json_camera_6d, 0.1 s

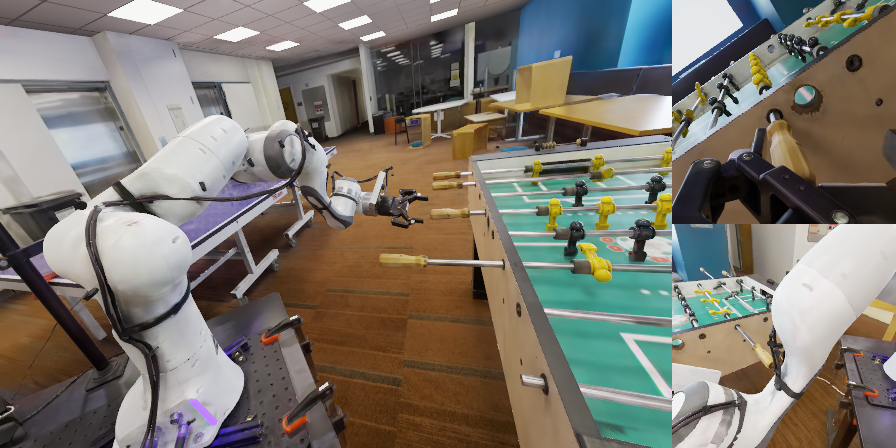R 307 -48 894, 89 12 -43, -31 86 -40, 88. Camera 490, -19 -89 -41
{"arm": {"position": [0.307, -0.048, 0.894], "rotation": [-0.324, -0.493, -0.808, -0.314, 0.861, -0.399], "gripper": 0.088}}

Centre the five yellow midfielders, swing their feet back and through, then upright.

{"arm": {"position": [0.354, -0.041, 0.921], "rotation": [-0.319, -0.586, -0.745, -0.214, 0.810, -0.546], "gripper": 0.087}}
